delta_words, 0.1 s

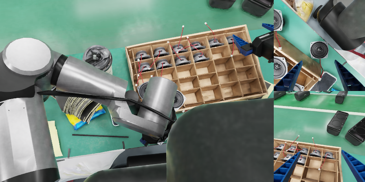R 352 647 341, -30 62 73, 93 1 38, 101. L 71 760 50, 14 98 -11, -61 0 -79, 78. Camera 873, 0 97 23, 100 0 0

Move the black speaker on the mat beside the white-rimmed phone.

L right 2 down 27 near 3 tipaway 0 open 1
